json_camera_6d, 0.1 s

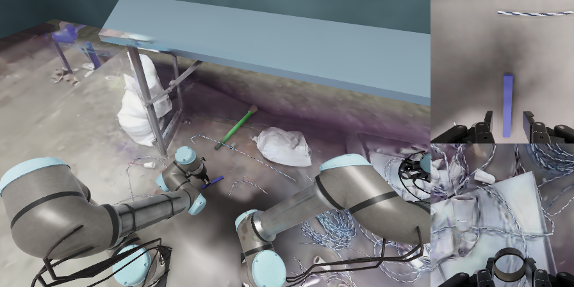R 898 143 839, 12 43 89, -83 -45 33, 43. L -47 192 975, 24 48 84, -50 -69 53, 42. Camera 979, 2 -62 -78
{"right": {"position": [0.898, 0.143, 0.839], "rotation": [-0.545, 0.781, -0.304, -0.829, -0.450, 0.332], "gripper": 0.043}, "left": {"position": [-0.047, 0.192, 0.975], "rotation": [-0.832, 0.551, -0.070, -0.498, -0.685, 0.531], "gripper": 0.042}}

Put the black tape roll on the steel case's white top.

{"right": {"position": [0.902, 0.140, 0.849], "rotation": [-0.544, 0.782, -0.304, -0.830, -0.448, 0.332], "gripper": 0.003}, "left": {"position": [-0.049, 0.199, 0.984], "rotation": [-0.832, 0.551, -0.070, -0.498, -0.685, 0.531], "gripper": 0.042}}
